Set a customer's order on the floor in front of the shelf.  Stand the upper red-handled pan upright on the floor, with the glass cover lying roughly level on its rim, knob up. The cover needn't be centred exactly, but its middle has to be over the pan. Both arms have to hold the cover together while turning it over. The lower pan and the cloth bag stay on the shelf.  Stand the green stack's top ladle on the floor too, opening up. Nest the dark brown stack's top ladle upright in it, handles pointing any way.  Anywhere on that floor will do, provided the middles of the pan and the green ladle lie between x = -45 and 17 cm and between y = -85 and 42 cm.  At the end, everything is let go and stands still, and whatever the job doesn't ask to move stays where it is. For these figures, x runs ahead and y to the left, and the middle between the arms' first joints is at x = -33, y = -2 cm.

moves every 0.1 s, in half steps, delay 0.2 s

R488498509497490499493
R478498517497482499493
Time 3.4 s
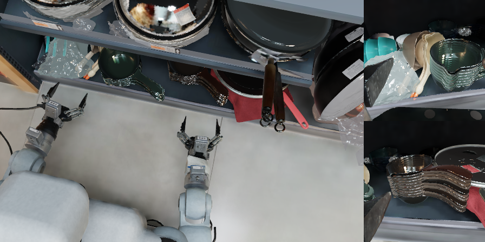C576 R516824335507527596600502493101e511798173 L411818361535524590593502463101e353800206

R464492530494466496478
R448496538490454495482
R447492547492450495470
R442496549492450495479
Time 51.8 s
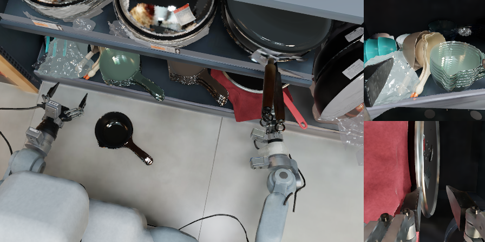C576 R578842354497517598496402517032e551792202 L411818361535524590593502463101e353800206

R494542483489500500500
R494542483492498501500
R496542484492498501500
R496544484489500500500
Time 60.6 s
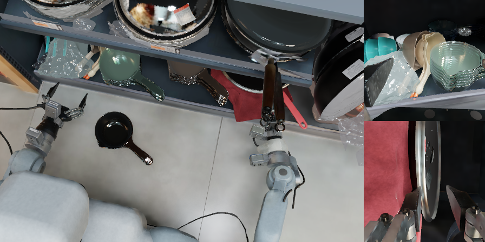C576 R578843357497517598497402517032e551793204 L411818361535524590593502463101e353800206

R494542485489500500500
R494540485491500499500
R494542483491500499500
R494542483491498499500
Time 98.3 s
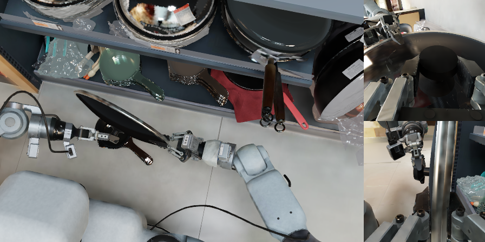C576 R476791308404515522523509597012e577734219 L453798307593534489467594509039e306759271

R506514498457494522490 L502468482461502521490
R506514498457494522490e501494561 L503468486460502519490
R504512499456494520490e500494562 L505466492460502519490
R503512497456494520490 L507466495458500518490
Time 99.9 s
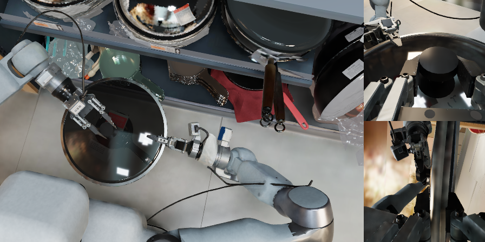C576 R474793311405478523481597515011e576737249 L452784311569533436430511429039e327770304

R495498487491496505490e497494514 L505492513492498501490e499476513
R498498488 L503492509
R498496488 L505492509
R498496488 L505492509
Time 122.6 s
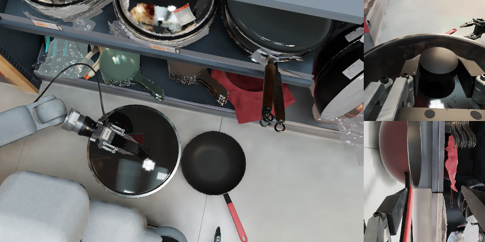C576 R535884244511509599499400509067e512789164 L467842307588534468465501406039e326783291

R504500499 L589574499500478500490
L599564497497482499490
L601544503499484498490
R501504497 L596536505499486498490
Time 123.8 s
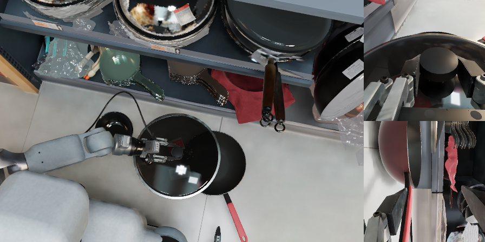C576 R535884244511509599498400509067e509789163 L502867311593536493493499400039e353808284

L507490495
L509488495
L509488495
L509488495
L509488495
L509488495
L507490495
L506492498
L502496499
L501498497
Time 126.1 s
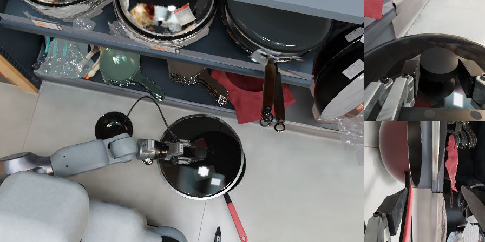C576 R535884244511509599498400509067e509789163 L528868310595532500501497400039e373816283

L527554505
L507560506496500501490
L496558506494500502490
L495542504
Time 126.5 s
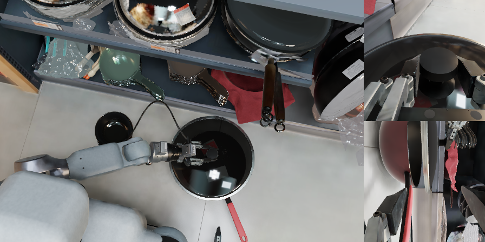C576 R535884244511509599498400509067e509789163 L535876311595532502503495400039e383818282

L497532503
L501520502
L502518499e508494516
L500512500e504494518
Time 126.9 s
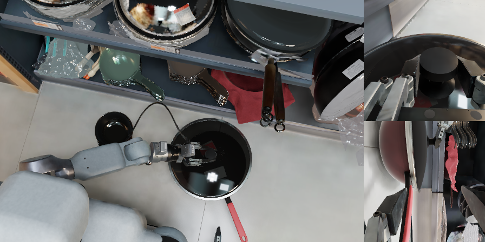C576 R535884244511509599498400509067e509789163 L535882312595532501504493400039e387818282

L497510499
L496508500
L496508500
L496508501
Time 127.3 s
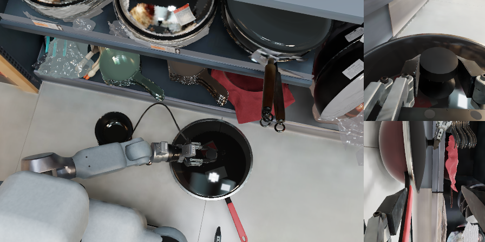C576 R535884244511509599498400509067e509789163 L535883312595531501503493400040e387817284

L496508501
L496508500
L496508500
L496508500
L496508500
L496508500
L496508500
L496508500
L497506499500500500533
L497506499500500500533
L497508499499500503529
L494512500499500503511
L494510500
L494512500
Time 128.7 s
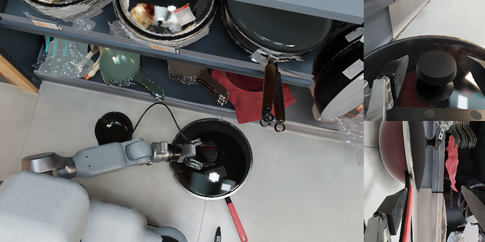C576 R535884244511509599498400509067e509789163 L536882312595530501503493400071e388817284

L494512500
L494512500
L478502499
L463494499
L447478494
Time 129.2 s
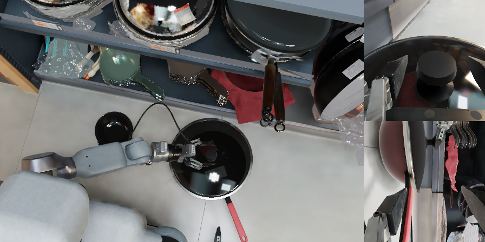C576 R535884244511509599498400509067e509789163 L533882312595531501503493400071e383817284

L440464488
L431448474
L427438463
L436440460
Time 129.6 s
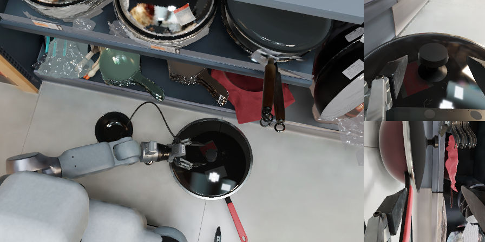C576 R535884244511509599498400509067e509789163 L522876310595532501504494400071e372815283

L446444463
L461462474
L472476483
L486490492
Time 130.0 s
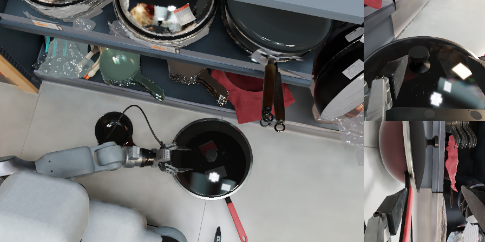C576 R535884244511509599498400509067e509789163 L511865304595531501503493400071e358812280

L492500496
L496506500
L496508500
L496506501
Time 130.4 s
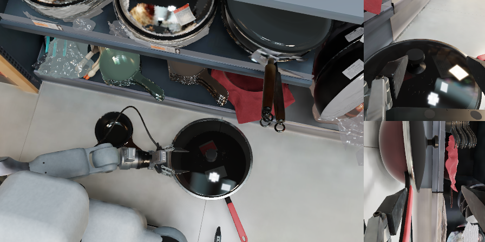C576 R535884244511509599498400509067e509789163 L510863303595531501503493400071e354811279

L496506501
L498506501
L498506501
L496506501
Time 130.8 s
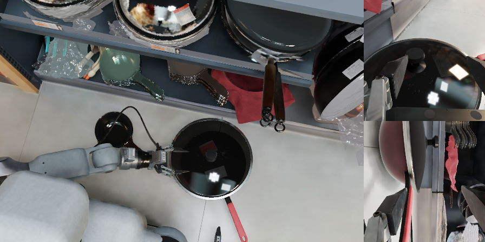C576 R535884244511509599498400509067e509789163 L510863303595531501503493400071e354811279

L496506501
L498504501
L498504501
L498504501
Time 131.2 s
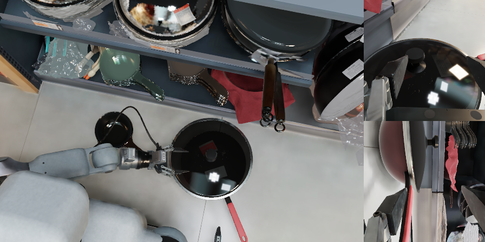C576 R535884244511509599498400509067e509789163 L510864303595531501503493400071e354811279

L498504501
L498504501
L498504501
hold
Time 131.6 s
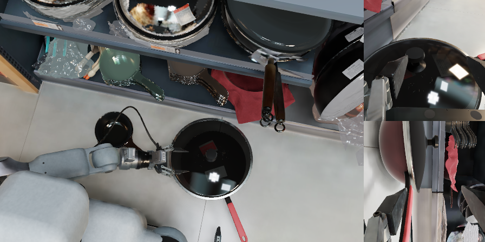C576 R535884244511509599498400509067e509789163 L510864303595531501503493400071e354811279

done
